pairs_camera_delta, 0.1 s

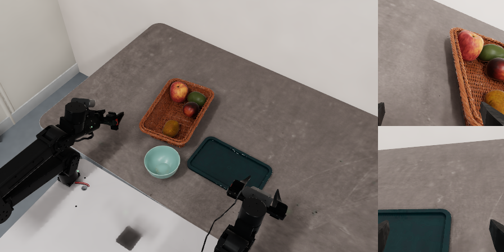R 215 177 1143, 38 -52 76, 89 44 -15, 85. L -267 -44 1349, 53 -35 77, 84 13 -53, 82. Camera 1154, 0 -63 -78

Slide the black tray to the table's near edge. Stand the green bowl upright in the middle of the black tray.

R: position x=-8 y=-4 z=+8 rotation rx=-8.3 ry=-1.5 rz=-7.8 grip=-9 | L: position x=+17 y=+13 z=-5 rotation rx=-7.2 ry=-1.7 rz=+8.0 grip=-8
